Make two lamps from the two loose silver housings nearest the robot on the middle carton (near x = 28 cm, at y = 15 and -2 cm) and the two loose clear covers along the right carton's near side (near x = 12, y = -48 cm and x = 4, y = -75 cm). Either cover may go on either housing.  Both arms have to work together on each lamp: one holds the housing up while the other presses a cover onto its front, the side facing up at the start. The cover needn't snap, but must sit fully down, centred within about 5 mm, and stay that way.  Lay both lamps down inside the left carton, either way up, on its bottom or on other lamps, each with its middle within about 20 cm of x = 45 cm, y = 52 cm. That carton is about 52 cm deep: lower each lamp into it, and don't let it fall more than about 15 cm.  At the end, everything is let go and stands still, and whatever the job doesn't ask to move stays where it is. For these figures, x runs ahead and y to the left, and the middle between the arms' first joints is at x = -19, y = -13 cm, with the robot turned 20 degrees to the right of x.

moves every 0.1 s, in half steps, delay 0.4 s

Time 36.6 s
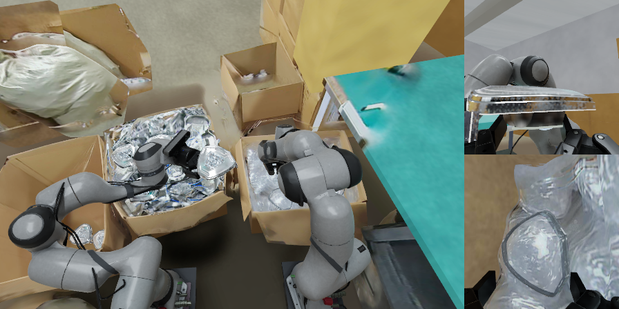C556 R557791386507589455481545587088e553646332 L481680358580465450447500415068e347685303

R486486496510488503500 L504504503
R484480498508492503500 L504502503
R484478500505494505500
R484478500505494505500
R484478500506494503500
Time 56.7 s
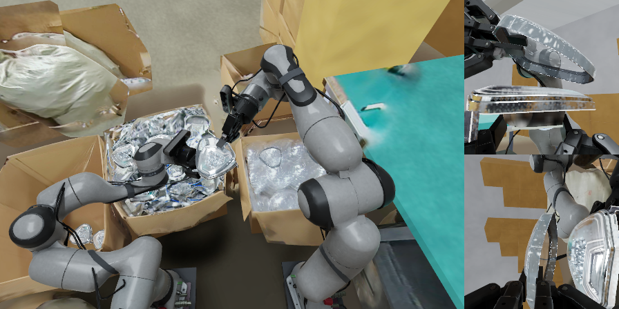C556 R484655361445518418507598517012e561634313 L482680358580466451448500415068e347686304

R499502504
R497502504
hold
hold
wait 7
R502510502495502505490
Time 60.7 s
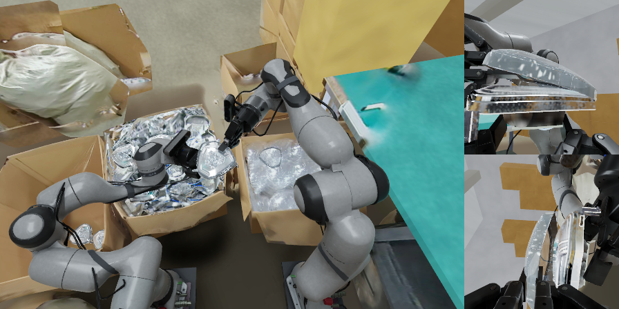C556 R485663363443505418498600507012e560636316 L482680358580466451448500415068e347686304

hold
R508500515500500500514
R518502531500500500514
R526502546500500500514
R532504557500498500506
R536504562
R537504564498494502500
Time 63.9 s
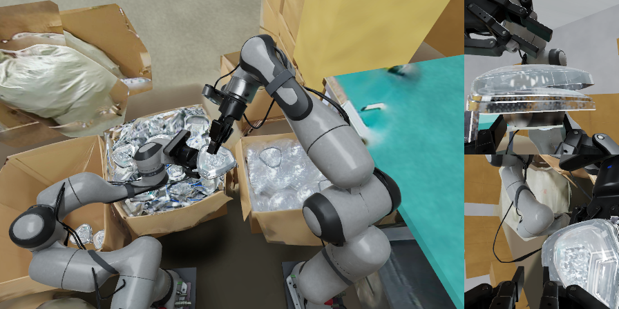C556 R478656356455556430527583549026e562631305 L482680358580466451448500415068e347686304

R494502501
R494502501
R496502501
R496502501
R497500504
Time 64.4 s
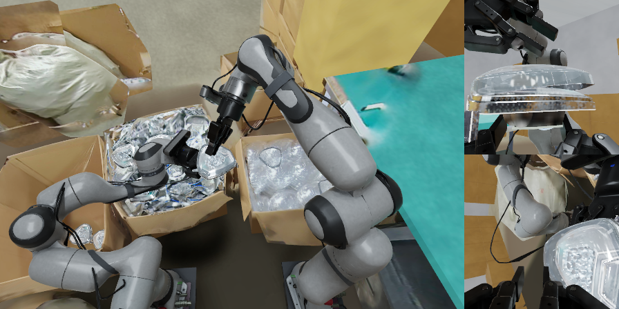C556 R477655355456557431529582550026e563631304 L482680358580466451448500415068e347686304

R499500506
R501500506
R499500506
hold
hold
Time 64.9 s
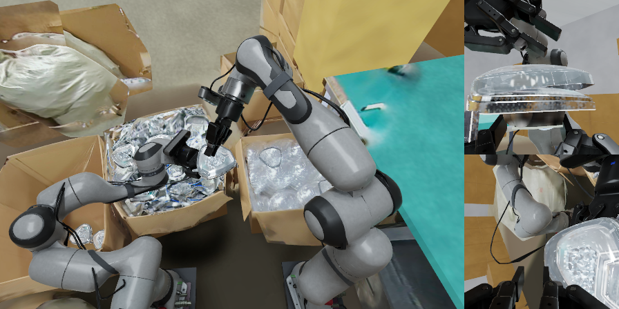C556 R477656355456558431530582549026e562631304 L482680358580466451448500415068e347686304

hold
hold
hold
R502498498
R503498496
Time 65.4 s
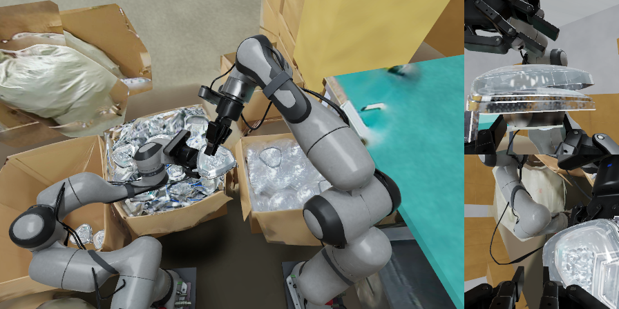C556 R476656355456558431530582549026e562631304 L482680358580466451448500415068e347686304

R503498496
R503498496
R503498496
R503498496
R503498496
R503500496
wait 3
R502518500
R502536500
R502538500
R502544500
R499546504
R497548506506502503500
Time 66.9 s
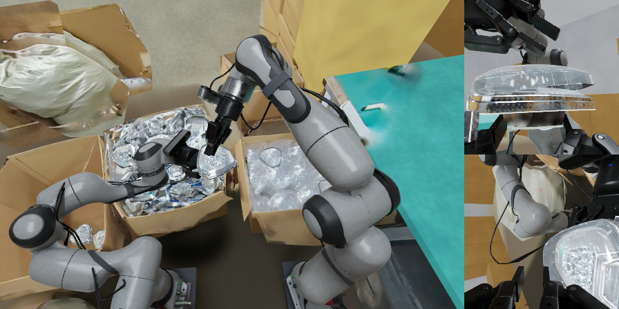C556 R477657355457557430531582548026e562631304 L482680358580466451448500415068e347686304

R497546504505502505500
R496542501505502505500
R498534502508502503500
R498534500508502503500 L499498496
R498536500508500503500 L499498496
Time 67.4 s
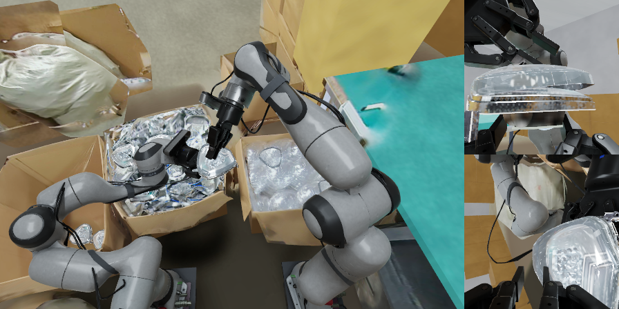C556 R477662355457556429531583547026e562631304 L482680358580466451448500415068e347686304

R498542500508500503500 L499498496
R498548502506500501500 L498498498
R498546502506502501500 L498496498
R496544501506502501500 L496494497
R496542501508502501500 L496494497
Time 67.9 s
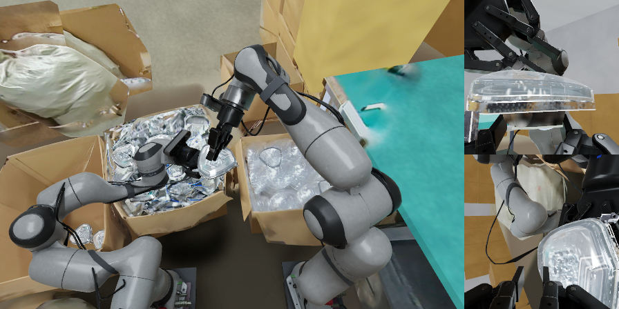C556 R477664355456556429530583547026e562631304 L482681358580466451448499415068e347686304

R496542501508500501500 L496492497
R496542501506500499500 L496492497
R496542501506500499500 L496492497
R496542501506500499500 L496492497
R496542501506500499500 L496492497
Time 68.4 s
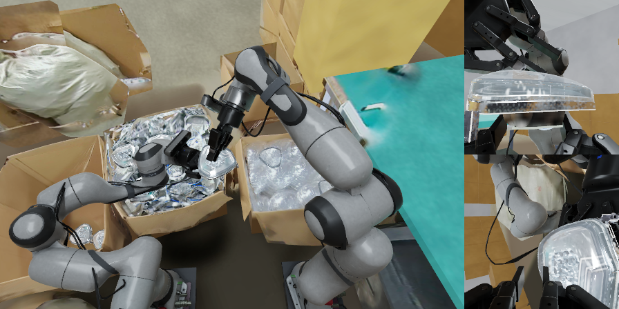C556 R477664355456556430530583547026e563631303 L482681358580466451448499415068e347685304

R495542503506500499500 L496492497
R495518503506500499500 L496494499
R495494503506500499500 L496494499
R522470501506506499500 L496496499
R548446501504512499500
R577448497502520498500 L500506502
R598454494502524498500 L503516507
R600468490502524498500 L503518507
R598480482500524498500 L505518507
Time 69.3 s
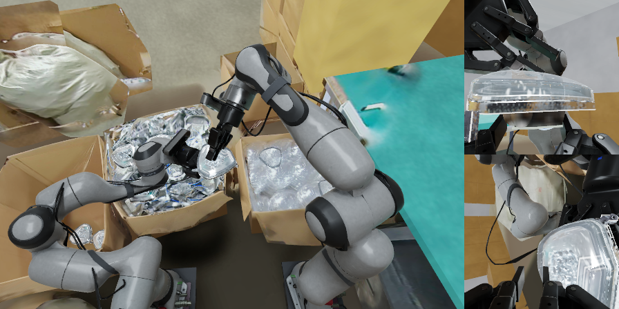C556 R478661355455557431530582548026e565630301 L481678357580466450447501415068e347685303

R586490478498522498500 L505516505
R574494478498518498500 L506512503
R561498480498516500500 L508508501
R545502482498512500500 L508506499
R536504485498510498500 L508504499
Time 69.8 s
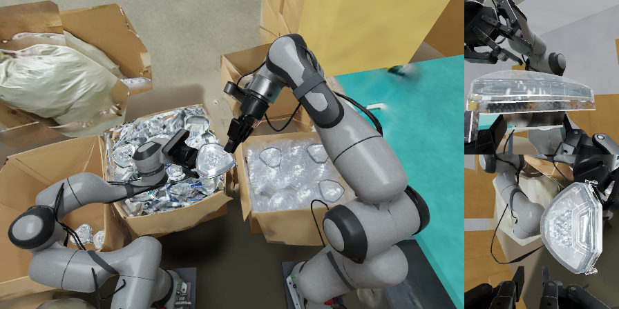C556 R496652355446558439536582545026e573629293 L481679358580465451448500415068e347686303

R530506486498510498500 L506504499
R528506490500508498500 L504504501
R528506490500508498500
R527504492500508498500
R525504492500508498500
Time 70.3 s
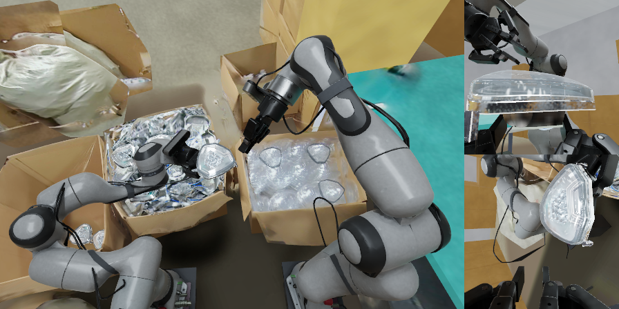C556 R504650354442557442539582542026e578628287 L482680358580465451447500415068e347686304

R525504492500508498500
R521506491498508498500
R515506492498506498500
R511508493
R507508493
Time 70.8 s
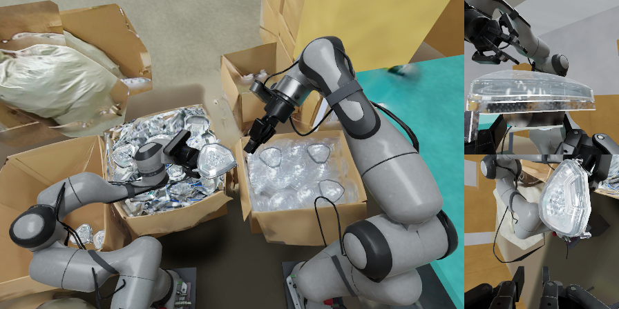C556 R507650353440557444540582541026e580628284 L482680358580465451448500415068e347686304

R505508495
R505508495
R505508495
R503506496
hold
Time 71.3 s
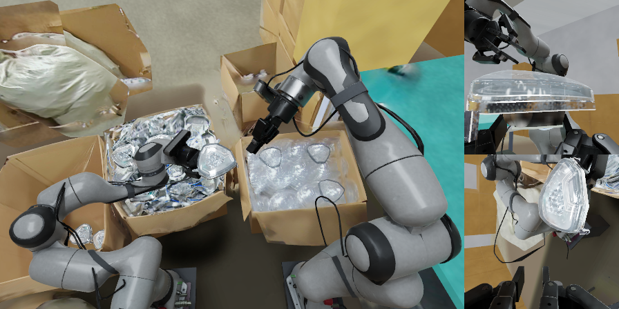C556 R508650353440557444541582540026e581628283 L482680358580465451448500415068e347686304

hold
R495500503
R495502505
R495502505
R497500506
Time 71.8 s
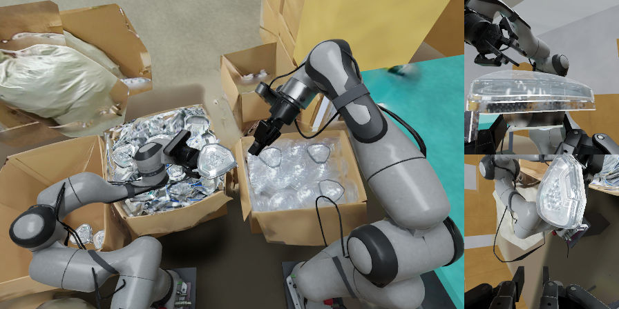C556 R510650352440557444542582539026e581628282 L482680358580465451447500415068e347686304

hold
hold
hold
hold
L495500503e499498496
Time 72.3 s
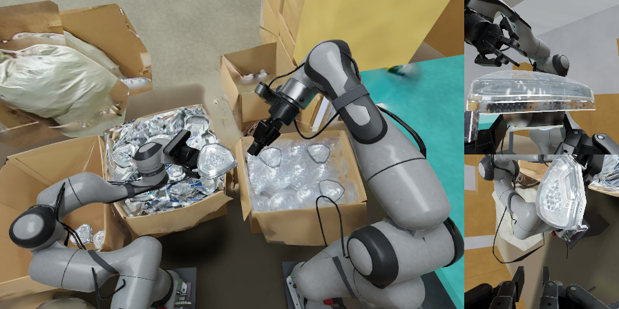C556 R509650352440558445542582540026e581628282 L482680358580466451448500415068e347685303

L481500518501496504490e498488486
L458498538502488512490e497474467
L428496564503482521490e498456445
L395490588504474531490e503434426
L364486602504468541490e511414409
L336482604501464551490e525396396
L310476600498460558490e542382387
L289472591493454566490e563370386
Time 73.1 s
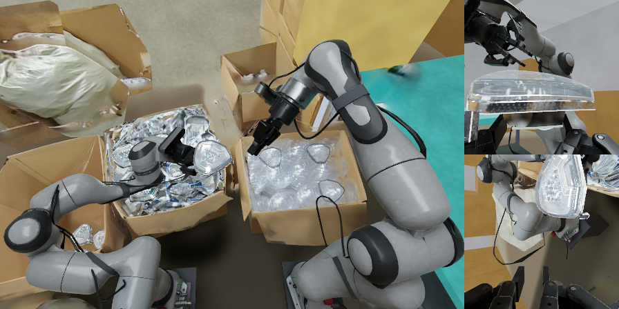C556 R509650352440558445542582540026e581628282 L474680365586472458455497411068e347681296

L273466577486448571490e587362389
L259460561477442576490e610356396
L252456539469438578490e632356414
L249452521458432579490e648358436
L253450501451426578490e663366463
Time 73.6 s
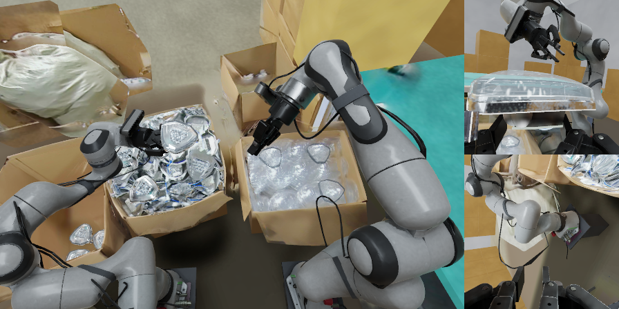C556 R509650352440558445542582540026e581628282 L438674384599501487487487402068e352666276

L260450484441422574490e671376494
L268452467434416569490e670388526
L278456456428412564490e663404558
L290462446425410558490e649420586
L303470438424408552490e628438611
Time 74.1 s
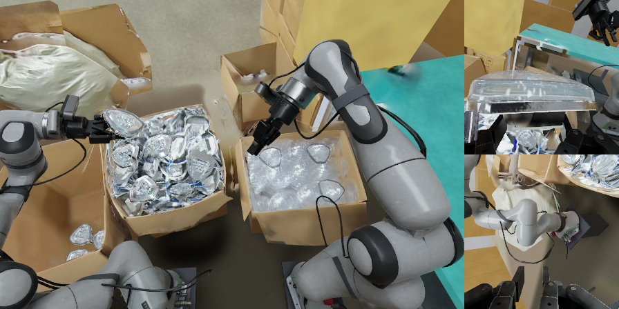C556 R509650352440558445542582540026e581628282 L386663386582550529547470417068e375644260

L314478431423408544490e603456630
L325488426424408538490e575472640
L335496422427410530490e544488646
L346502419430412524490e518502642
L358508419435416519490e495514635
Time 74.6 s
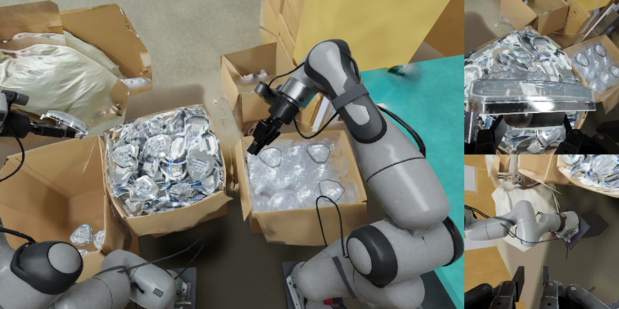C556 R509650353440558445542582540026e581628282 L348657375539585535591468474068e397632268

L370512419439422516490e474524624
L384514421446428512490e460530607
L402512425452436509490e455532591
L419510432460446508490e453532574
L436506440467456505490e456530556
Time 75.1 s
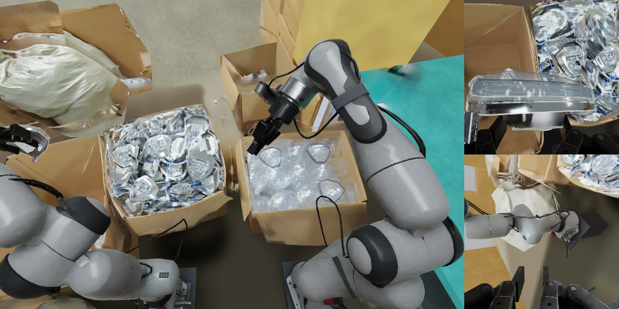C556 R509650353440558445542582540026e581628282 L320661360513598512591483537068e402631287

L456500453475466505490e464526541
L477490466481478503490e472518528
L493484481490488503490e484512516
L506478489494496501490
L513476494
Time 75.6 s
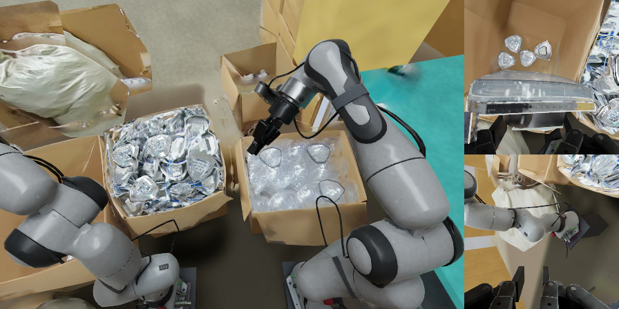C556 R509650353440558445542582540026e581628282 L305666350509600495576497565068e396635299

L515476494
L515478492
L513478492
L511482493
L507488497
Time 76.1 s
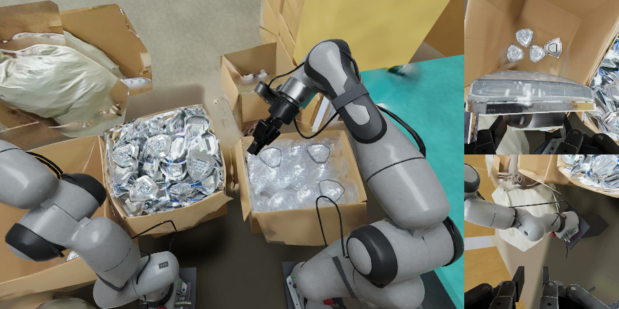C556 R509650353440558445542582540026e581628282 L303667349508599492572500569068e394637301

L504494499
hold
hold
hold
hold
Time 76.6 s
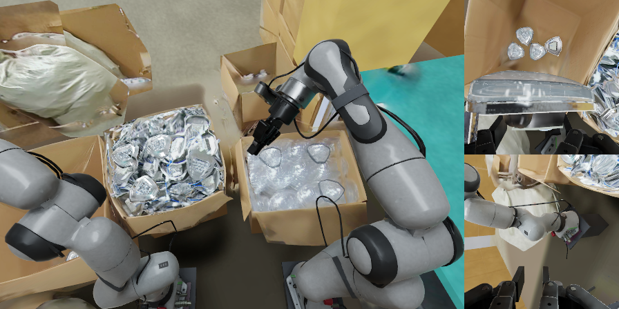C556 R509650352440558445542582540026e581628282 L304664348508599491572501569068e394637302

hold
L493510505e495504507
L477534521495504503490e489512521
L449572543489508507490e478524539
L417622571484516512490e465542562
L387678595478522515490e452562582
L368736606474530514490e438584596
L398686576480524511490e449568572
L395718572480528509490e443582573
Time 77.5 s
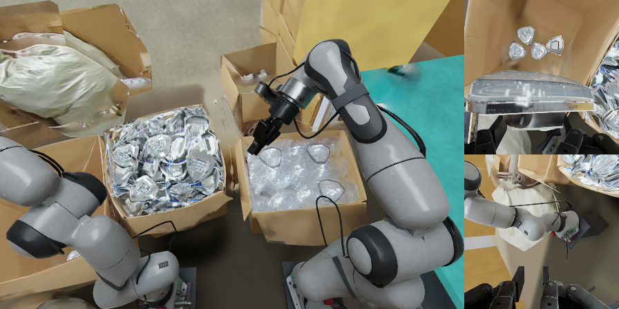C556 R509650352440558445542582540026e581628282 L299673354505599485574506566068e390642308

L393754568483534508490e436596568
L420692549489528505490e451572546
L424750548488534500490e441596548
L433802545490540497490e435618547
L451734535494532497490e449590531
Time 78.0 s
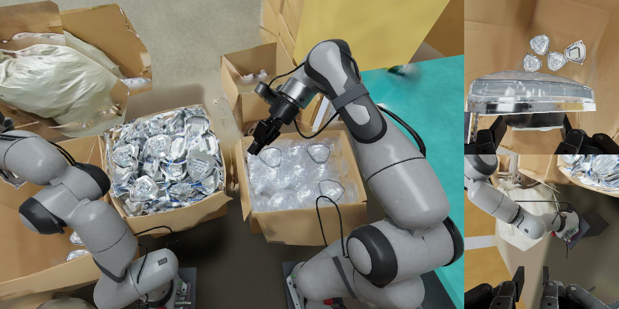C556 R509650352440558445542582540026e581628282 L280716370495596471583520552068e381656321

L468786528495534493490e443612530
L489818521499538490490e440628522
L495738518503530492490e456594512
L519772509506532487490e454610508
L544782504510532483490e458618500
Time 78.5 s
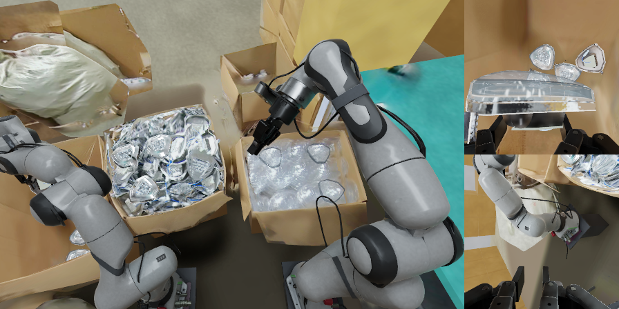C556 R509650352440558445542582540026e581628282 L271767376492593465592520533068e370675329

L536706505510526487490e468584495
L557720500512524486490e469594492
L567710499514522486490e473592488
L579702501518520484490e476590484
L577676499516516486490e480578483
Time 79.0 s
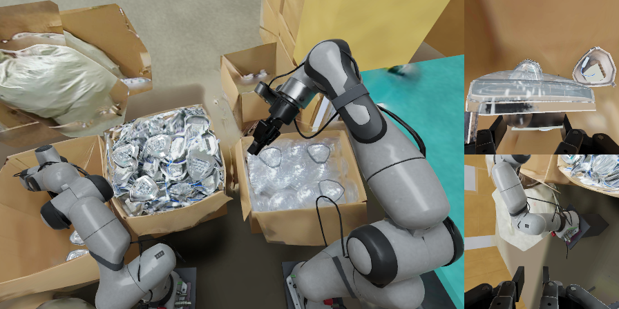C556 R509650352440558445542582540026e581628282 L278818377495595469598511517068e363696331

L557624498514512490490e486556486
L528564500509508495490e491526491
L506518503506506499490
L495494503
L493490503
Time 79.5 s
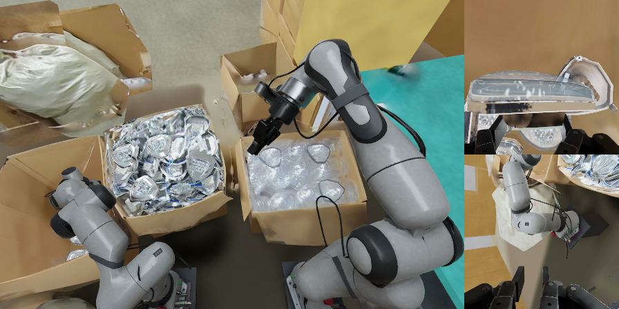C556 R509650352440558445542582540026e581628282 L291852377501597477600501508068e359710330

L496492501
L498494498
L500494498
L503494496
L505496495
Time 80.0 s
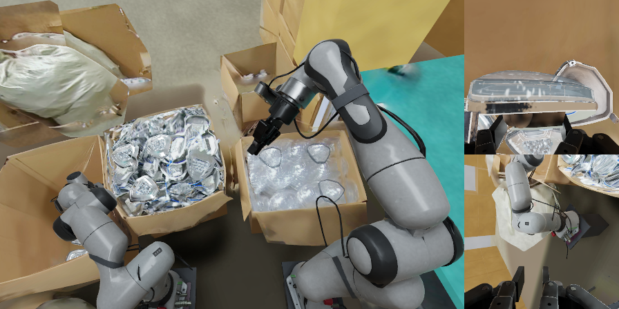C556 R509650352440558445542582540026e581628282 L291853378501598478600501507068e359713329

L507496495
L507498495
L505498497
hold
hold
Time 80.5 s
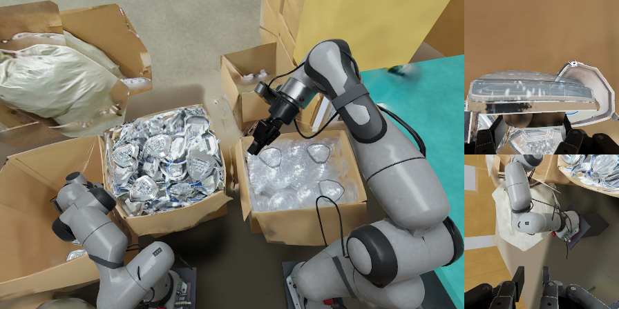C556 R509650352440558445542582540026e581628282 L291853377500598479600501506068e358712328

hold
hold
hold
R483510504500502500538 L499488504500500500521
R467520505500504502538 L499474508500500500521
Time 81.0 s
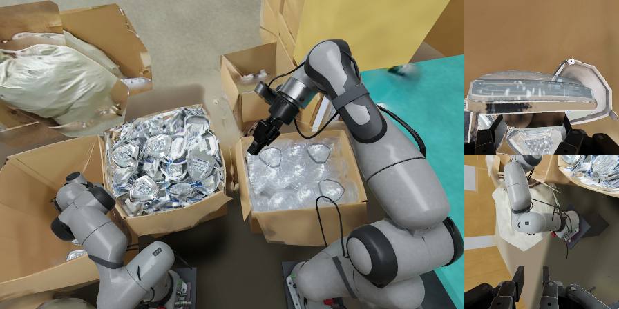C556 R509650352440558445542582540026e581628282 L292852377501598479600500506068e358711329

R442534512500506502536 L496448512500500500521
R421548519500510502526 L498424514500500500515
R425548518500510500517 L501428508498500498505
R423552517498512500508 L501420504
R423550519498512500500 L502416500494502497500
